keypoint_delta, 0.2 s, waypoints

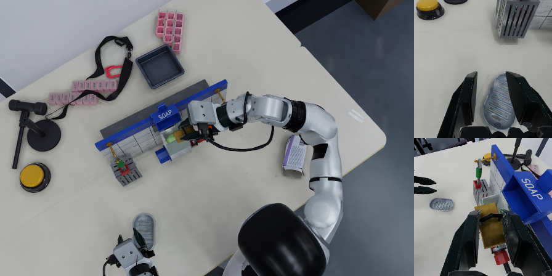R -52 895 287, -84 52 -17, -19 2 98, 24. L -198 1054 64, -38 47 79, 89 -4 46, 34. Camera 1139, 0 96 29, 100 0 0

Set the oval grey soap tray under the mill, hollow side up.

R473503510500498504501496481 L507520488457506484476529449
